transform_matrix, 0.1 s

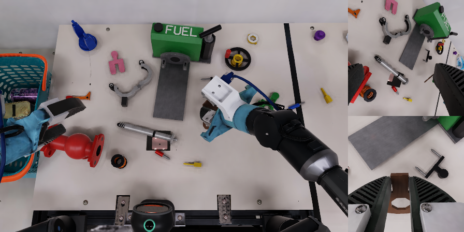R 313 -107 98, 44 36 -82, 72 -69 9, 21. L 249 216 209, 58 -46 -67, 29 -65 70, 94. Camera 106 -15 709, 28 1 -96, 0 -100 -1
right matrix: 0.536 0.719 0.443 0.313 0.630 -0.690 0.357 -0.107 0.562 0.088 -0.822 0.098; gripper: 0.021
left matrix: 0.756 0.294 0.584 0.249 0.606 -0.652 -0.456 0.216 0.247 0.699 -0.671 0.209; gripper: 0.094

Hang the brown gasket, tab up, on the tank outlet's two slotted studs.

right matrix: 0.487 0.673 0.556 0.329 0.529 -0.734 0.426 -0.081 0.695 0.086 -0.714 0.132; gripper: 0.000
left matrix: 0.731 0.335 0.595 0.256 0.659 -0.574 -0.486 0.214 0.178 0.747 -0.640 0.206
